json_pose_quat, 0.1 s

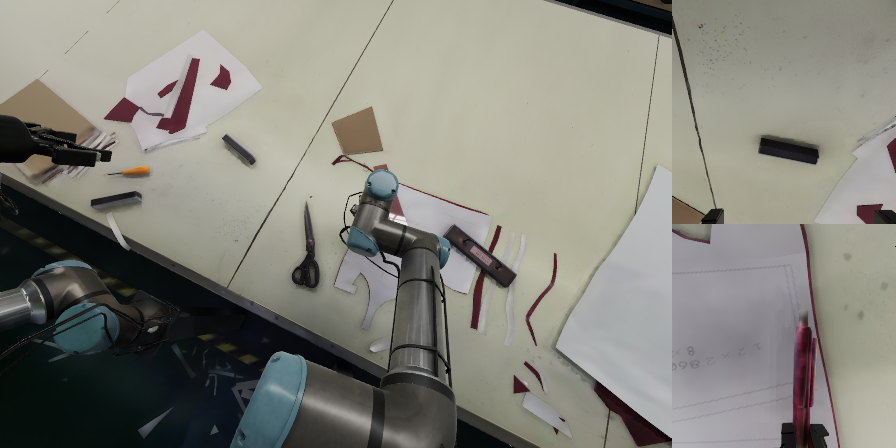R 584 -158 57, -1 0 -100, 17 99 0, 11. L 372 409 438, 51 -1 -86, 2 100 0, 88. Camera 294 -178 920, 28 13 -95, 42 -91 0
{"right": {"position": [0.584, -0.158, 0.057], "rotation": [0.003, -0.086, -0.996, -0.002], "gripper": 0.011}, "left": {"position": [0.372, 0.409, 0.438], "rotation": [0.263, 0.011, 0.965, -0.002], "gripper": 0.088}}

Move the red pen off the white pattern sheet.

{"right": {"position": [0.584, -0.157, 0.058], "rotation": [0.001, -0.086, -0.996, -0.002], "gripper": 0.000}}
